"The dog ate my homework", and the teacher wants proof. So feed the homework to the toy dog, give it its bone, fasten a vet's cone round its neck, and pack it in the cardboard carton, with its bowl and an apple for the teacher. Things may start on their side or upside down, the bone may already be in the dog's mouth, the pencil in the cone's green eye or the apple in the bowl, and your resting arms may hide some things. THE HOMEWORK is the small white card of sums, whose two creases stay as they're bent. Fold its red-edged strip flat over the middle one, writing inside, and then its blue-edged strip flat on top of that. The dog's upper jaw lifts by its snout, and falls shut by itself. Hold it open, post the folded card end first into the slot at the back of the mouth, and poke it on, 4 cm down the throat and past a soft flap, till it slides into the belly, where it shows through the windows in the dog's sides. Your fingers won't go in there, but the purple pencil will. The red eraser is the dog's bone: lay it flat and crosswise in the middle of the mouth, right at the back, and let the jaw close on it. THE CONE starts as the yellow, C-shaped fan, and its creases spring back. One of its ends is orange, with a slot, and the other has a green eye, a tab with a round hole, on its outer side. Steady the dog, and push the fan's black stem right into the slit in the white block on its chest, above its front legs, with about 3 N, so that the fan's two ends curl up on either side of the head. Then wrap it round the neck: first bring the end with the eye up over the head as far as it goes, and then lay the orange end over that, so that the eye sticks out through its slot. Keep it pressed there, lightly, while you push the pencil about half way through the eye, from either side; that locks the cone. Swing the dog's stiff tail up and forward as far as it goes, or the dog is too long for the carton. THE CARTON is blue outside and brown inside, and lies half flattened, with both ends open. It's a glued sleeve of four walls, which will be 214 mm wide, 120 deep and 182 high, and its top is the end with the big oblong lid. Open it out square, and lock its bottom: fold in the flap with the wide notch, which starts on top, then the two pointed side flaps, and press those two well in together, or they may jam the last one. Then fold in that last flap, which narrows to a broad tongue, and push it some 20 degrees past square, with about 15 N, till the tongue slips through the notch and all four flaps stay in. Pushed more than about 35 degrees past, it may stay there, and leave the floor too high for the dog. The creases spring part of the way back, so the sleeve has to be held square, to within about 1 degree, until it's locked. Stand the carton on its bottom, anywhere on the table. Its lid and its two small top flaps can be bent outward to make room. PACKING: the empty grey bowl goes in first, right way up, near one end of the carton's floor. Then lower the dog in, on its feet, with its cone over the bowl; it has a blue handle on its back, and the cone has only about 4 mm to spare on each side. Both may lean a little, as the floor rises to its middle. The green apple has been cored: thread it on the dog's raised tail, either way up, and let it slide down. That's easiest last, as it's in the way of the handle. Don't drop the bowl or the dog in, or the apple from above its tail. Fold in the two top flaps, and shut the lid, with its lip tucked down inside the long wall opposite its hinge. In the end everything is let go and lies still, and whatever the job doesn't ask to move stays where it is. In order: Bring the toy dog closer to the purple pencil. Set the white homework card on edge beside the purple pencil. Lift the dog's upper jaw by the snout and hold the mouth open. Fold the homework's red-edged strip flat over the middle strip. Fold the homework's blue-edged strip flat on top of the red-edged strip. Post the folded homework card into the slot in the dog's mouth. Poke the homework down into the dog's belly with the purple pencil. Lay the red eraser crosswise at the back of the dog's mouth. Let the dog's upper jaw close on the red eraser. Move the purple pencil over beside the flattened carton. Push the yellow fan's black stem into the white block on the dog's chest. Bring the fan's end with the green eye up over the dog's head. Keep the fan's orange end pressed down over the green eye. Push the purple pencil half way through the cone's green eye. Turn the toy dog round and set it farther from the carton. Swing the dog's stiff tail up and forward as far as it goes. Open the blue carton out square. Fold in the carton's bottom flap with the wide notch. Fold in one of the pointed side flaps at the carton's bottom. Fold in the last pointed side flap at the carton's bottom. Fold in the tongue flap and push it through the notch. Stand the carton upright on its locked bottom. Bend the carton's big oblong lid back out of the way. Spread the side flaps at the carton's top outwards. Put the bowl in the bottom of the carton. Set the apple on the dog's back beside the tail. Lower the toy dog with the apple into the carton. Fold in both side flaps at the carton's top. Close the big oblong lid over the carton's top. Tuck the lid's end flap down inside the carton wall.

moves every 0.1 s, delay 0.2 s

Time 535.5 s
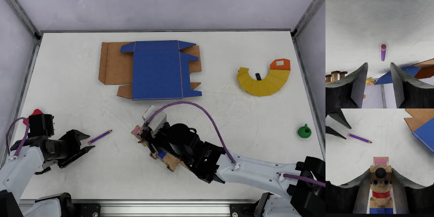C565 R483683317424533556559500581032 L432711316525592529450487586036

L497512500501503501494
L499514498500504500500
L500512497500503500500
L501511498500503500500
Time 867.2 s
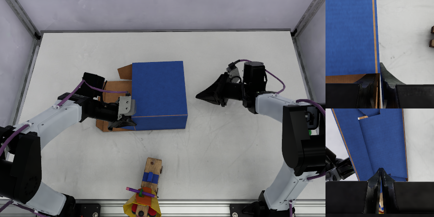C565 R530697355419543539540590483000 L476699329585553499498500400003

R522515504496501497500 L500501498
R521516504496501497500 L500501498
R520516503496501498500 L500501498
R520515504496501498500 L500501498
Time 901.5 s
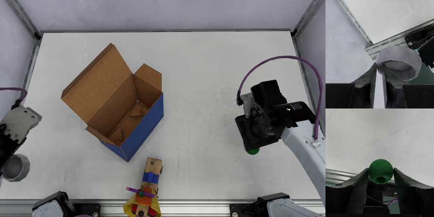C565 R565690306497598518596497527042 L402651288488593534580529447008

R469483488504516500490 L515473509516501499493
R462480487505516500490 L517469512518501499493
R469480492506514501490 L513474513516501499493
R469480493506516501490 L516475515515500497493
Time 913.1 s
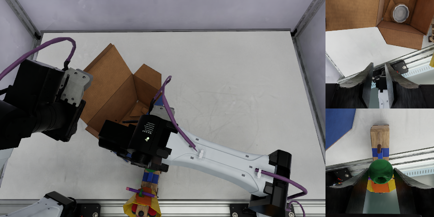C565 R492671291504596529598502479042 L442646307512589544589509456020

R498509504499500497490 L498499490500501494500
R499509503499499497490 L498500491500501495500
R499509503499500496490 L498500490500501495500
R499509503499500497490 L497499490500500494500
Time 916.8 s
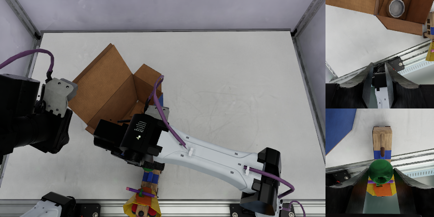C565 R490674292507596528598499480042 L438646301519588544590502457020

R500503503
R500504502
R500503500
R500504500
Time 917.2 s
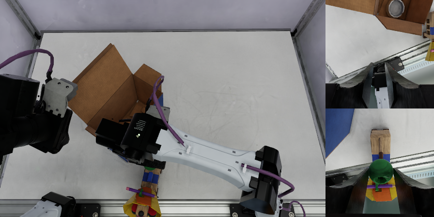C565 R491676293509596528598497479042 L438646301519587544590502457020

R499502500
R499505500
R499502500
R498501500500499503490
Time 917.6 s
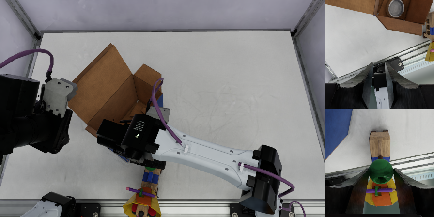C565 R491679293510596527598496479042 L438646301519587544590502457020

R499501500500499503490
R499502500500500503490
R499500500500500503490
R499499499500500504490
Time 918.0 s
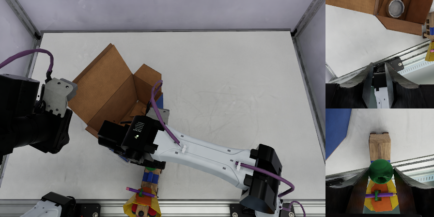C565 R491682294510596527598496479042 L438646301519587544590502457020

R499499499500500504490
R499500499500500504490
R499497498500500504490
R499497498500500504490
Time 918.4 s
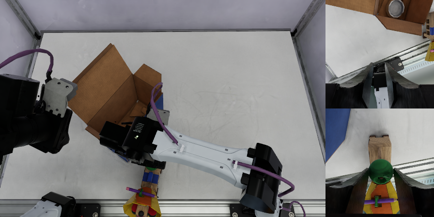C565 R491686295511596527598495479042 L438646301519587544590502457020

R499498498500500504490
R499500499500500504490
R499499498499499503490
R499499498
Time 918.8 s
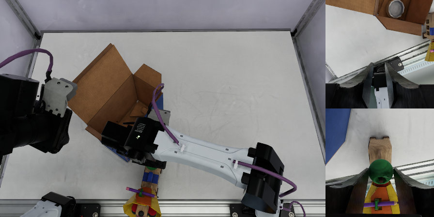C565 R492686295510596528598496478042 L438646301520587545590502457020

R498499497
R498499497
R498499497
R498499497
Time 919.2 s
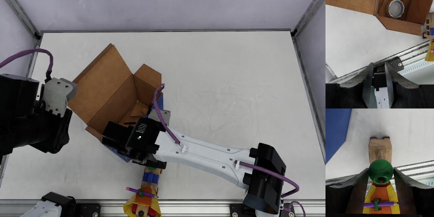C565 R492686295509596528598497479042 L438646301520587545590502457020

R498499497
R498499497
R498499497
R499499497499500502515
R499499498499500502515
R499499498499501501512
R499495500
R500494501
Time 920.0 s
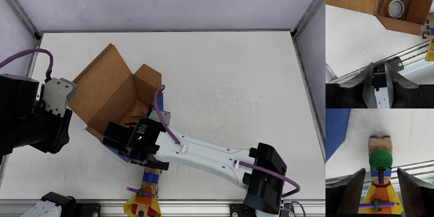C565 R491688294508596526598498479055 L438646301520587545590502457020

R500494501
R500494502
R500484500
R500474499
R500461497501501501500
R502453497
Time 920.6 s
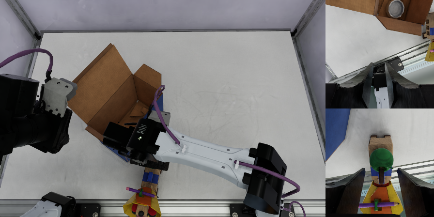C565 R491687294507596526598498479055 L438646301520587545590502457020

R509451498500502503500 L508497496
R515451500498504505500 L515494492499498500500
R518457501497504505500 L518493490
R517451509496506510500 L524498484498494501500
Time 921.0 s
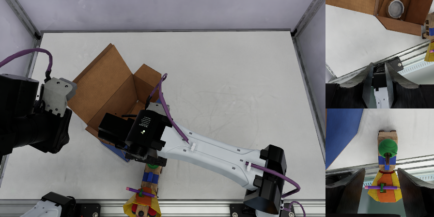C565 R489675295502596527598504479055 L439645301520587545590501457020

R515446516496506514500 L525505479496490502500
R513448517496506514500 L526509476496489503500
R512453520496505515500 L526512477497487503500
R510459520495504515500 L524515480498484504500
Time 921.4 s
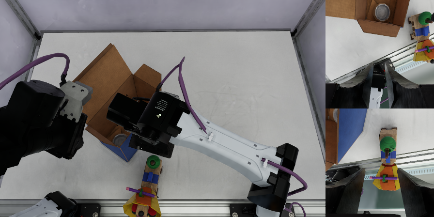C565 R492665299494597523595512472055 L450643296524586545589499454020

R508463521495503515500 L524518481499483504500
R506469514497501512500 L515517487499485505500
R504472517498501513500 L513522488499485505500
R504478521498501513500 L513526488500485506500
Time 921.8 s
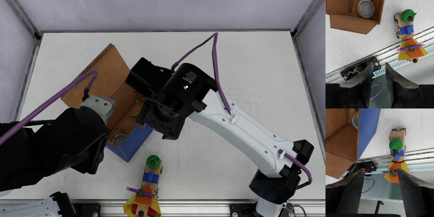C565 R494655309481596520590525464055 L463645289523587544591497458020

R503476528498501516500 L519531483500487507500
R502477525500501514500 L516526487500490507500
R500479530501501515500 L515527491501489506500
R499484532500500515500 L516528492502489504500
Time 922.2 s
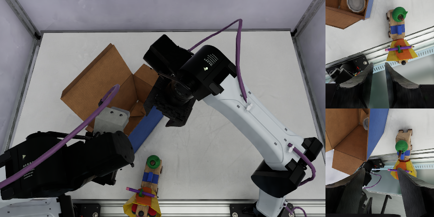C565 R497650316472594518585533459055 L471651283519588543594497466020

R499484539500500517500 L520532488503491504500
R499487536501501514500 L517528490503493504500
R500489536504500515500 L515528493503493504500
R501491535506499516500 L513527495504493504500
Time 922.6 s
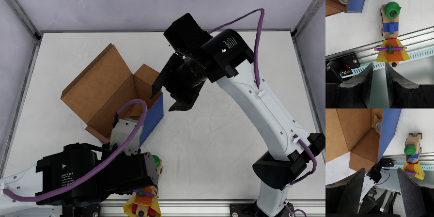C565 R500647327461590518579542455055 L478658279514589542596498473020

R503492540508499518500 L513530494504493504500
R504489533508499516500 L509526495504495505500
R506484534511499517500 L506525498504496505500
R506482533514498517500 L502524501504496504500
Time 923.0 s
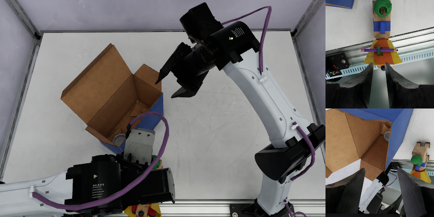C565 R503651338453586519572550452055 L484664276512590542597497478020

R508484536515498518500 L501526501505497505500
R507483531514498516500 L498524502504498505500
R509484533515499515500 L497524505504499505500
R509486533516498515500 L495525509505500505500
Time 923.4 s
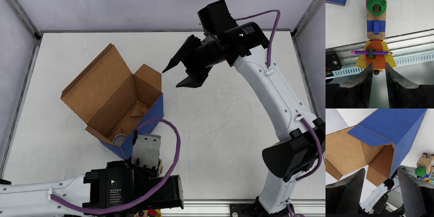C565 R507653348444579524565560453055 L488669274511590542598497481020

R511489535517497515500 L494527511505500505500
R507486528516497513500 L493523510504500506500
R510487531517498512500 L493520512504500505500
R508491530516497511500 L492518512504501506500
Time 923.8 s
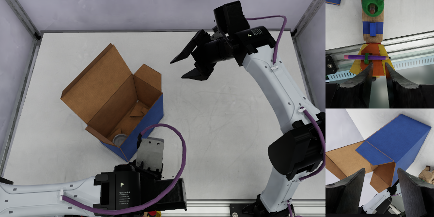C565 R512657358437571531557569456055 L490675275511590543598496482020

R508496529516497511500 L490520511504502507500
R505494524513497509500 L489517509504502507500
R504498522512497508500 L489514507504502507500
R501498520510497506500 L488512506504502507500
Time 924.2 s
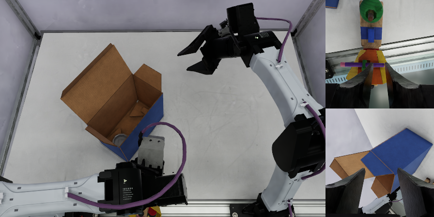C565 R517660366432563538551578462055 L491678277512589543598495483020

R499503518509496505500 L487511505504502508500
R499506516507497504500 L485511505504502508500
R499505514506497504500 L485510505504502509500
R500501511505498504500 L485510505504502509500
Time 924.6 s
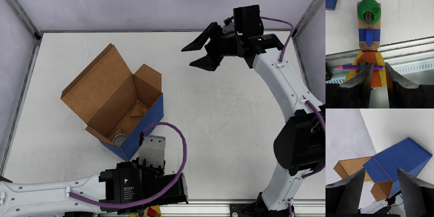C565 R519661371429557542547582468055 L492678277513589543598494483020

R499499510505498503500 L485510505504501509500
R499500509505498503500 L485510505504501508500
R499501509505498503500 L485510505504501508500
R500504510504498503500 L485510505504501508500
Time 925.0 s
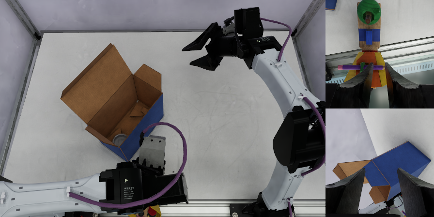C565 R520663373428555543546584470055 L492679277513589543598494483020

R500503510504498503500 L485510505504501508500
R499501508504498502500 L485510505504501508500
R497498505503497502500 L485510505504501508500
R497496504503497502500 L485510505504501508500
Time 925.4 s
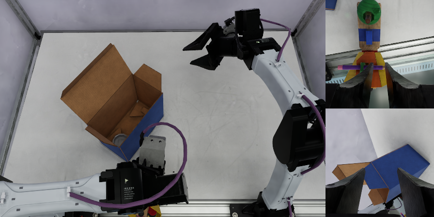C565 R521665375428554544545584471055 L492679277513589543598494483020

R497496504503497502500 L486508504503501508500
R497496504503498502500 L490504503502501506500
R497495504503498502500 L493502502501501504500
R497495504503498502500 L493502501501501504500
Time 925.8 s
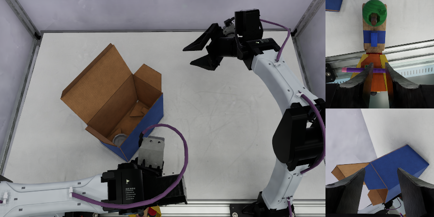C565 R521666375427553543545585471055 L490681278510589545598498483020

R497495504503498502500 L493501501501501504500
R497495504503498502500 L493501501501501504500
R498495504503498502500 L493502500500501503500
R498495504502498502500 L494502500500501503500
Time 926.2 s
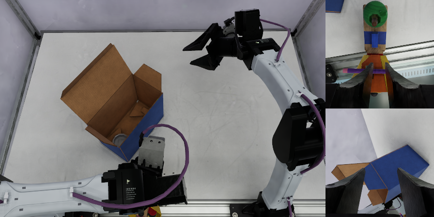C565 R521665375427553544545585472055 L490681278509588546598499482020

R497495503502498502500 L494502500500500503500
R497496504502498501500 L495501500
R497496504502498501500 L495501500
R498496504502498501500 L495501500
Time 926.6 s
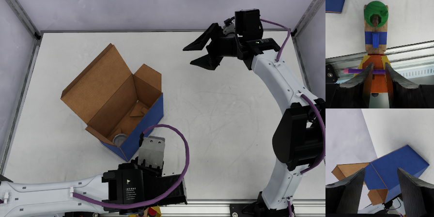C565 R521665375427553544545585472055 L489681278509588546598499482020

R498495504502499502500 L495501500
R498494503503499502500 L495500500
R497494503503498502500 L495500500
R497494503503498502500 L497500500
R497493503502498502500 L498500500
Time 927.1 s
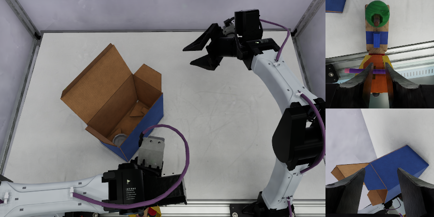C565 R521666376427553543545585472055 L489681278508589546598500482020

R497493503502499502500
R497493503503499502500
R497493503503498502500
R498493503502499502500
R498493503502499502500
R497493503502499502500
R497493503502498502500
R497493503502498502500
R498493503502499502500 L501508504500501500512
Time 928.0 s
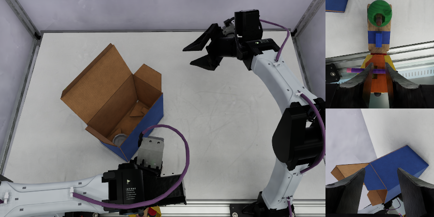C565 R520666376427553543545585472055 L488681278507589546598502482020

R497493503502499502500 L501515508500502500512
R497493503502499501500 L502522512500503500509
R498493503502499502500 L506521512500504498500
R498493503502499502500 L511513509500504496500
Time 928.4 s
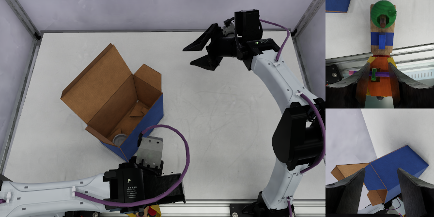C565 R520666376427553543545585472055 L486684279504589546598504482031

R498493503502499502500 L513510506500504495500
R497493503502498502500 L514509505500503495500
R498493503502499502500 L512510505499502496500
R498493503502499501500 L510509504499502496500
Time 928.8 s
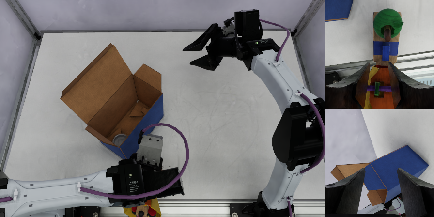C565 R520666376427553543545585472055 L486689283505589546598505480032

R498494503 L510509504499502496500
R498493503 L509509503499502497500
R498493503 L509509503499502497500
R498494504 L509508503499502497500
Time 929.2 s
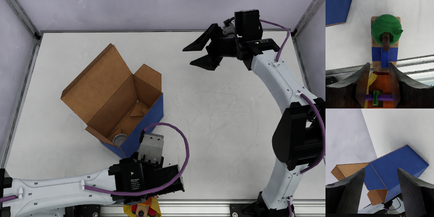C565 R520666375427553543545585472055 L486691284505588547598505480032

R498493504 L509506501499502497500
R499493504 L509503500499502497500
R499493504 L508502499498502497500
R499493504 L508501499498501497500
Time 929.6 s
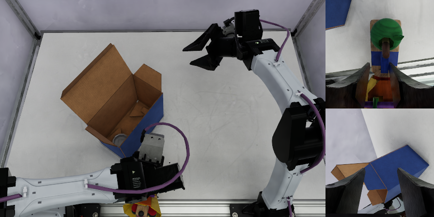C565 R520666375427553543545585472055 L487693285505588547598505480032

R498493503 L507501499498501497500
R498493503 L507501498498501497500
R498494503 L508501498498501497500
R498494504 L508501498498501497500
R498493504 L508501498498501497500
R499493504 L508500498498501496500
R499493504 L508500498498501496500
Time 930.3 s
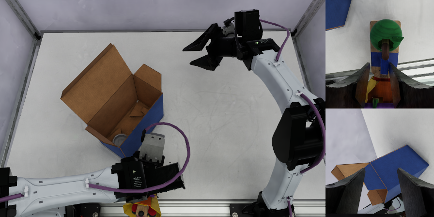C565 R520666375427553543545585472055 L487694285505588547598505480032

R499494503 L507500498498501497500
R498494503 L506500498498501497500
R498494503 L505500498498501497500
R498494503 L505500498498501497500
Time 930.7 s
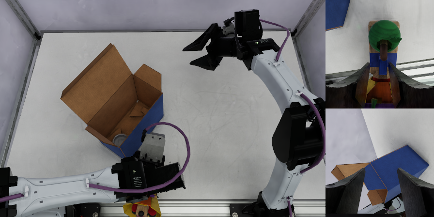C565 R520666376427553543545585472055 L487694286506588547598504480032

R499494503 L505500497498502497500
R499494503 L505500497498502498500
R499494503 L505500497498502498500
R499494503 L505500497498501498500
R499494503 L505500497498501497500
R499495502 L505500497498501497500
R499497501 L505500497498501497500
R499498501 L505500497498501498500
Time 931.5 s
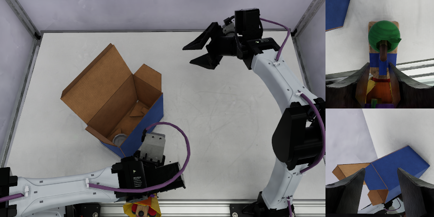C565 R520665376427552544545585473055 L487694286506588547598504480032

R499498501 L505500497498501498500
R499498501 L504500498
R499498501 L504500498
R499498502 L504500498
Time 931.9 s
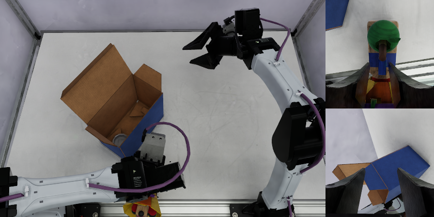C565 R520665376427552544545585473055 L488694285506588546598504480032

R499498501 L504500498499501498469
R500498501 L504500498499501498469
L504500498499501498480
L501500498499501500489
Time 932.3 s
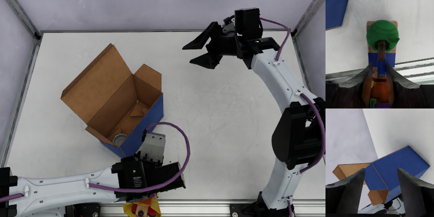C565 R520665376427552544544585473055 L488694285507588546598503480017

L501500498499501500489
L501500499499501500489
R499498500
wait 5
L500486499
L500471498
L501455499500501499490
L504441502
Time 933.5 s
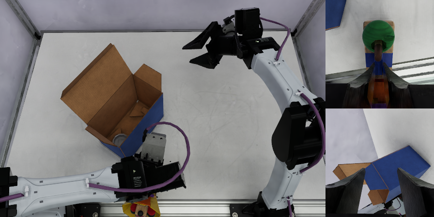C565 R520665376426552544544586473055 L488694285507589545598503479012

L510435511505503495490
L511435516506505495490
L512437524508508496490
L514438531509511496490
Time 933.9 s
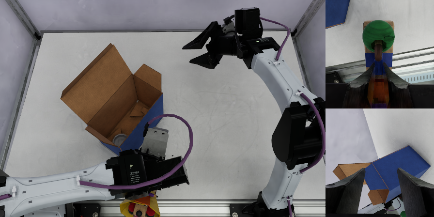C565 R520665376426552544544586473055 L490681285508590544597502476012

L518435537510514495490
L520431540511517494490
L519427542512518493490
L518426542513519493490
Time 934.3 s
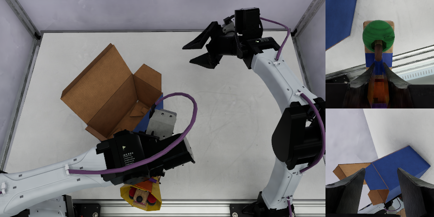C565 R520665376426552544544586473055 L494666293514588546594502467012

L513430541512518493490
L510433540512517493490
L507441534510515493490
L505446529510514493490
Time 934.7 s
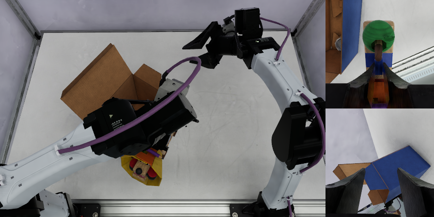C565 R520665376426552544544586473055 L498650306524584549588502453012

L505454520509511493490
L505459515508509492490
L506466509507506492490
L506470506507504491490
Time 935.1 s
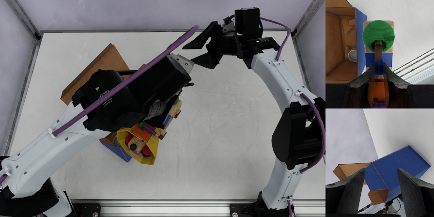C565 R520664376426552544544586474055 L499640315529582548582504443012

L506473504507502491490
L507473504507501490490
L507472505507499489490
L508472506507499488490
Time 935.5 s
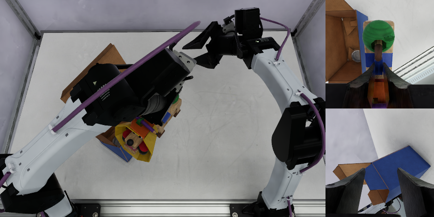C565 R520664376426552544544586474055 L498639315530583546579505439012

L509472506508499488490
L509471506508499488490
L509471507508499488490
L499471516508499488490
